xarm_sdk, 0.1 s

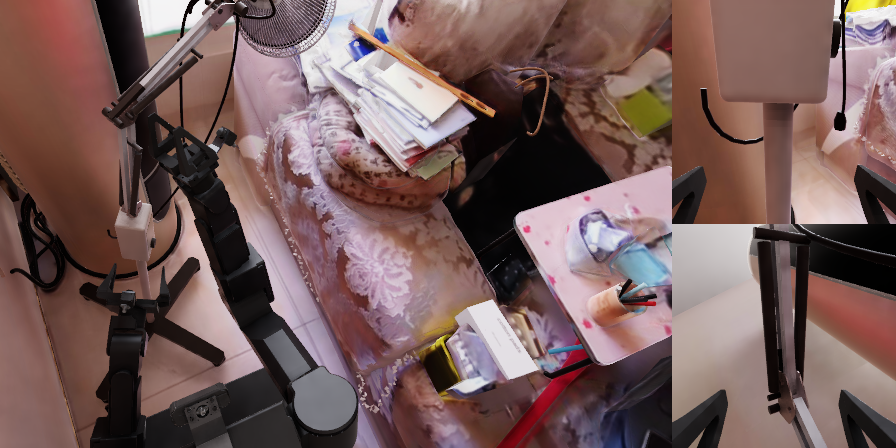R 514 -75 934, 36 27 89, 83 35 -44, 75. L 457 42 529, 92 -38 9, -38 -92 -6, 99. Camera -13 2 1596, 35 -36 -86, -40 -89 21
right.set_servo_cartesian([513.8, -75.5, 933.7, -26.2, -5.8, -64.3])
right.set_gripper_position(633)
left.set_servo_cartesian([457.4, 41.8, 529.2, -33.2, -84.0, -169.3])
left.set_gripper_position(843)

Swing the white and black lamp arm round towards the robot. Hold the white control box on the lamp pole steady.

right.set_servo_cartesian([522.7, -77.2, 942.5, -26.6, -3.9, -62.2])
right.set_gripper_position(643)
left.set_servo_cartesian([457.3, 41.9, 529.5, -33.4, -83.9, -169.1])
